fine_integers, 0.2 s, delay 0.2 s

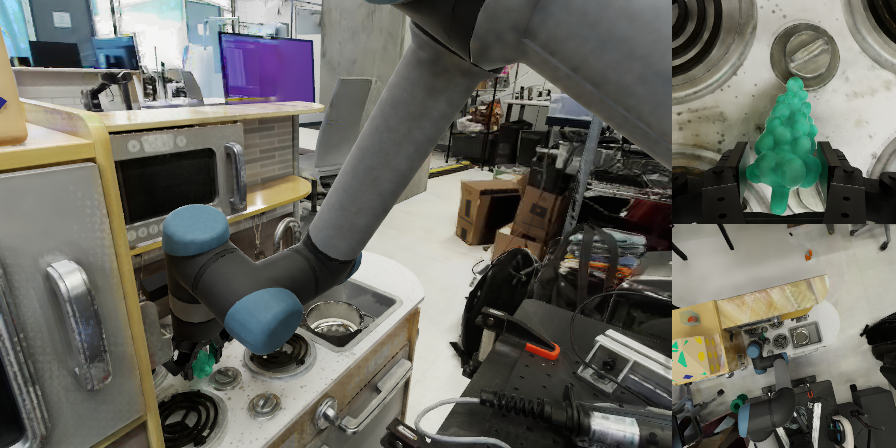R 717 136 44, 31 -12 -94, -4 -99 11, 40. Camera 225 394 496, 60 -71 -36, -76 -65 3
71724,13636,4352,29866,-333,4755,3966

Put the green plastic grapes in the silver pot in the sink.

70148,13827,6402,29862,-340,4800,0
